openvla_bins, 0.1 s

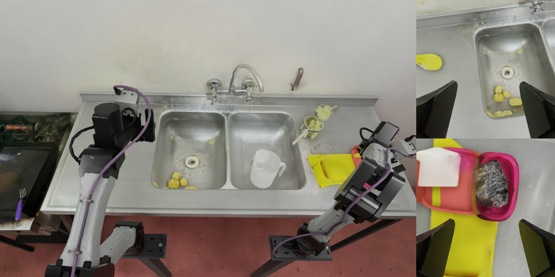R 635 108 971, 70 30 65, 15 83 -54, 85. L -214 -49 800, 15 -53 83, 99 15 -8, 82. Camera 964, 1 -56 -83

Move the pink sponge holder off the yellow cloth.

130 129 129 129 128 128 251 128 128 128 128 128 128 244
